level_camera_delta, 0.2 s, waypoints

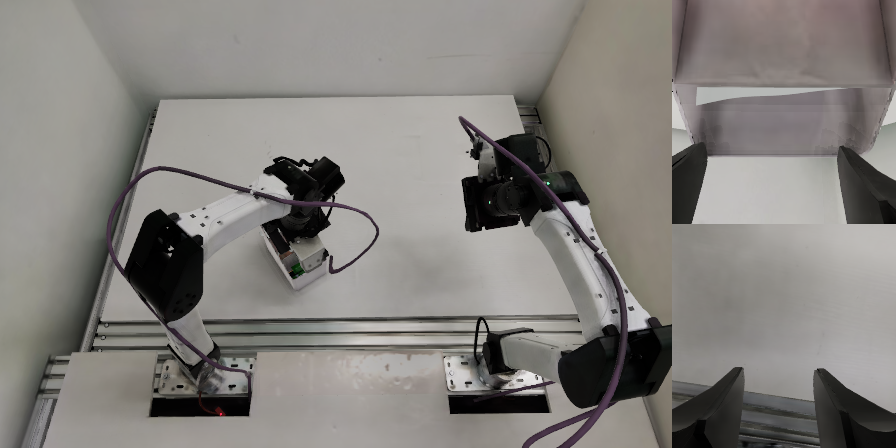R 278 737 431, -10 87 48, 98 1 18, 38. L -131 794 490, -22 93 29, -82 -2 -57, 69. Camera 939, -1 86 50, 100 1 0

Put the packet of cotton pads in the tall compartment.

R500500500500500500501 L497432497499500501499
